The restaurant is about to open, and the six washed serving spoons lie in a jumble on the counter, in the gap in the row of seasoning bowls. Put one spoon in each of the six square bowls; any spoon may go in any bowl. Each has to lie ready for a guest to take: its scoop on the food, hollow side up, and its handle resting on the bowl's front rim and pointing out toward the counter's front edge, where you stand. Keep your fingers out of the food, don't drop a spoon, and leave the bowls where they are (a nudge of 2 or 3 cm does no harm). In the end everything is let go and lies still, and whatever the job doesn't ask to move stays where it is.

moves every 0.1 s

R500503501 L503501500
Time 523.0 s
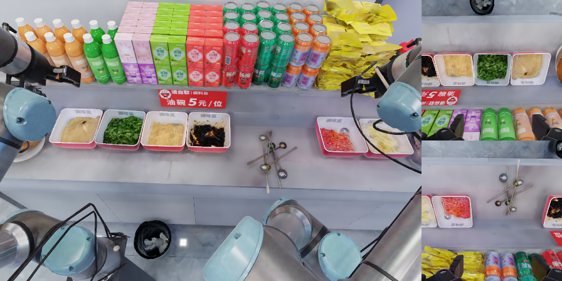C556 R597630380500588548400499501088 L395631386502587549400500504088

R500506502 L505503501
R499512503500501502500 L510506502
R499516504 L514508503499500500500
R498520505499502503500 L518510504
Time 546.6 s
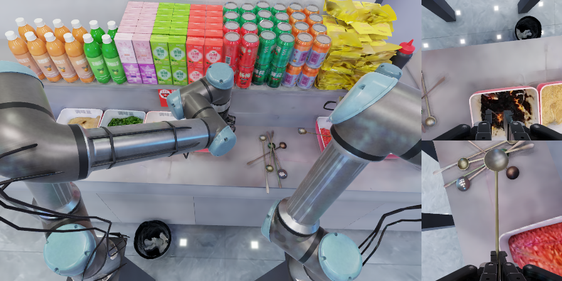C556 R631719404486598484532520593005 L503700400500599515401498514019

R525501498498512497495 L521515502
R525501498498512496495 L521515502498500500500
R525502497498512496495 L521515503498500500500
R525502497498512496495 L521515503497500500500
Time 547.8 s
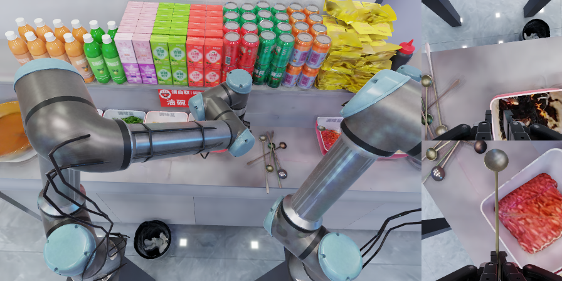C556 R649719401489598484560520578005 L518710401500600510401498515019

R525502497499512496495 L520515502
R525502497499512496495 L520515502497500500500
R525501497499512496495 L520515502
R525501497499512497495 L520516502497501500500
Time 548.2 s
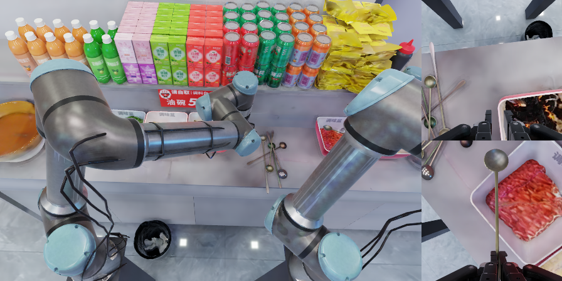C556 R655719400491598484568518571005 L522714401499600508401498515019

R525501497499512497495 L520516502
R525501498499512497495 L521516502
R525501497499512497495 L521515502498501500500
R525502498499512497495 L520515502498501500500
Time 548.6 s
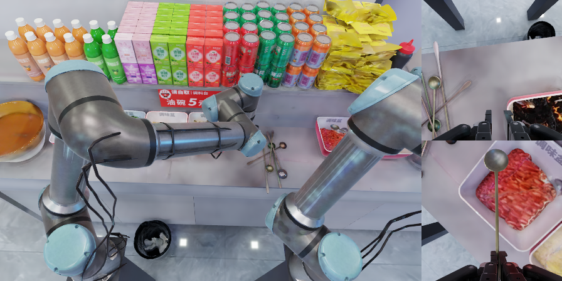C556 R661719399492598484575517564005 L527718402499600506401498516019

R525502497499512497495 L520515502497500500500
R525502497499512497495 L520515502
R525502497499512497495 L520516501497500501500
R525501497499512497495 L520516501
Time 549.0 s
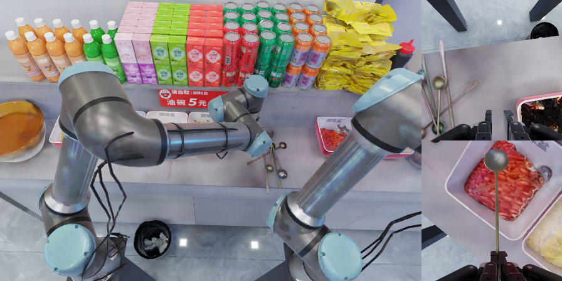C556 R666719399493598484581515556005 L532721402499600504401499516019

R525501497499512497495 L520516501497501501500
R525501497499512496495 L520516502
R525502497499512496495 L520516502
R525502497499512496495 L521516502498501500500
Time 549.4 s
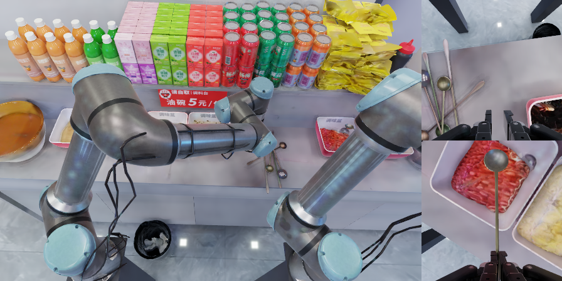C556 R672719398494598484587513548005 L537725402499600502401498517019

R525502497499512497495 L521515502497501500500
R525502498499512497495 L520515501
R525502498500512497495 L520515501
R525502497500512497495 L520516501497500500500
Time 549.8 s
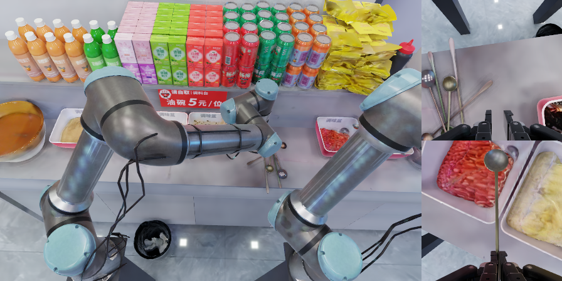C556 R678719397495599484592511539005 L541728403499600500402499518019

R525502497500512497495 L520516502
R525503497500512497495 L520516502
R525503497499512497495 L520516502497500500500
R524504497499512497495 L520516501
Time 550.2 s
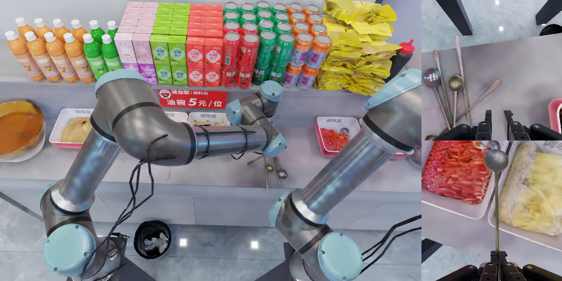C556 R684719396496599484595509529005 L546732403499600498402499517019

R524505497499512497495 L520516501497501501500
R524506497499512497495 L520516501
R524507497500512497495 L520516501
R524508497500512497495 L520516502498501500500
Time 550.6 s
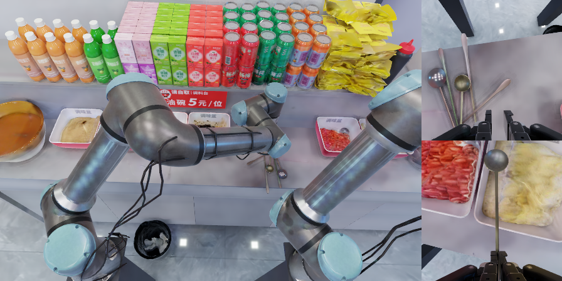C556 R690720395497599484598506520005 L551735403498600496402499518019

R523510498500512497495 L520516502497501500500
R522513498500512497495 L520516502
R516517499500511497495 L520516501
R511520499500510497495 L520515501497500500500
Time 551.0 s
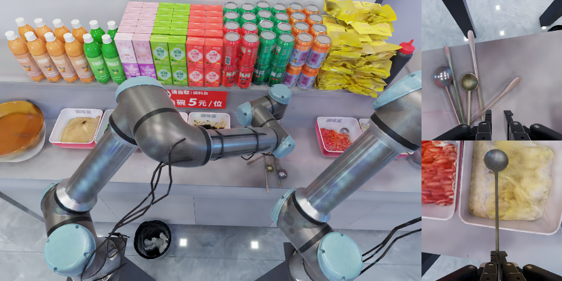C556 R695723395498599484599504510005 L556739404499600494402500519019

R507522499500509497495 L519515501
R504522499500508498495 L518514501
R501523499499508498495 L516513501498500501500
R501521499499507499495 L515512501
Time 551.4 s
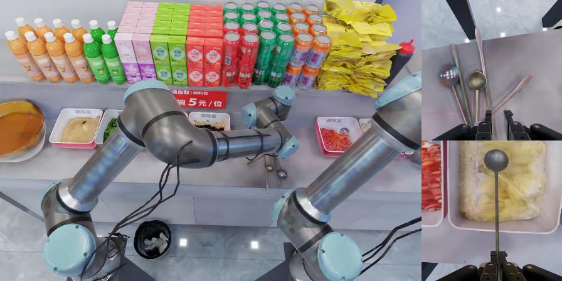C556 R696727395499599485600501503005 L560742404498600493402500518019

R500520499499506499495 L514511501498501501500
R500518499500505499495 L512511501
R499514500500504499495 L509508500
R499513500 L508508500
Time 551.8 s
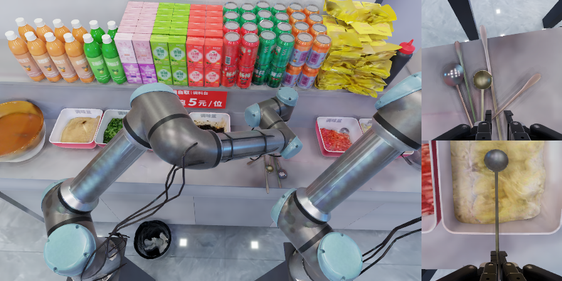C556 R697731394500599485600500499005 L563744404498600491402500519019

R499512500 L508507500
R499511500 L508507500499500500500
R499511500 L508507500
R499510499 L507506500
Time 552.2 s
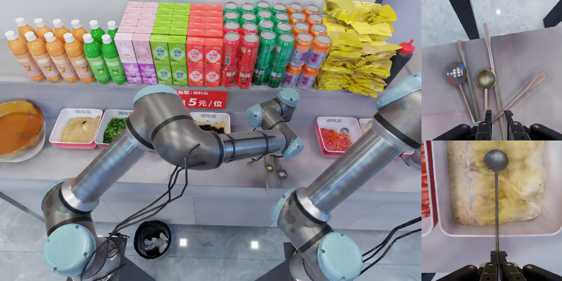C556 R697733394500599485600500497005 L565745404498600491402500519019

R499509499 L506506500
R498508499 L505505500
R499507499 L505505500
R499506500 L505505500
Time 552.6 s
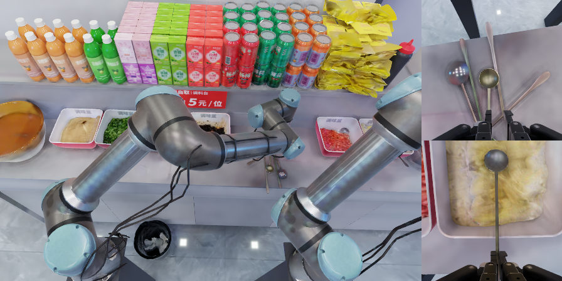C556 R697734394500599485600500497005 L566746405498600491402500519019

R499506500 L505505500
R499505500 L504504500499500500500
R499505500 L504504500
R499505500 L504504500
